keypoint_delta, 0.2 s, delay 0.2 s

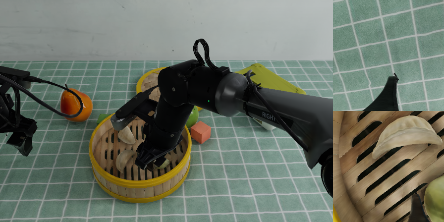R -22 463 365, -22 97 10, 53 4 85, 38. L -290 392 342, -7 99 12, 98 10 -19, 69. Camera 510, 0 67 74, 100 -1 0

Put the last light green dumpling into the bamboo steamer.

R510455496495500502499499509 L500500500504500499496499501
